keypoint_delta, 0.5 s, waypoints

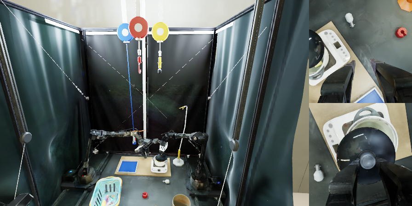R 72 871 1216, -25 96 11, 31 -3 95, 26. L -60 809 1109, 48 82 -30, -56 3 -83, 26. Camera 1026, 0 28 96, 100 -1 0

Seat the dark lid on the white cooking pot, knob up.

R498508511509499526493500477 L500500500497499496502499504
